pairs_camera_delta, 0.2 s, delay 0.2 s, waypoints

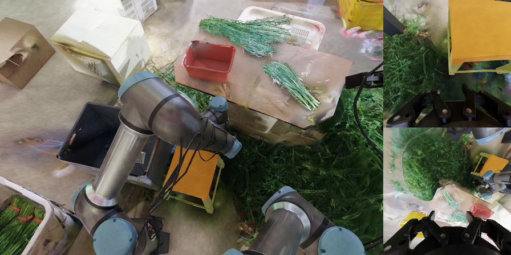R 430 -108 577, 12 -5 99, -99 4 12, 88. L 162 99 1210, 16 64 75, -93 -16 34, 65. Camera 935, -11 -45 -89

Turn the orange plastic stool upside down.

L: position x=+7 y=+44 z=+64 rotation rx=-6.3 ry=-0.9 rz=+2.4 grip=-1
